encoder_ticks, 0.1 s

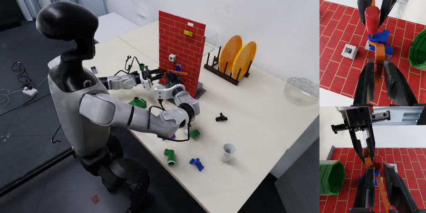R joints -61 -47 58 38 -38 -51 -28, 352 -13 142, 32 95 0, 1 0 100, 12. L joints -26 24 -26 9 51 -8 15, 378 34 122, 83 -52 21, 6 -29 -96, 12. Camera -118 -534 683, 44 54 -72, 77 -64 0
1353,1514,2712,2475,1617,1463,1733,12,1755,2317,1750,2149,2631,1952,2220,12

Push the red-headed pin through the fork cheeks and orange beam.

1345,1523,2715,2497,1612,1455,1725,0,1755,2317,1750,2149,2631,1952,2220,0
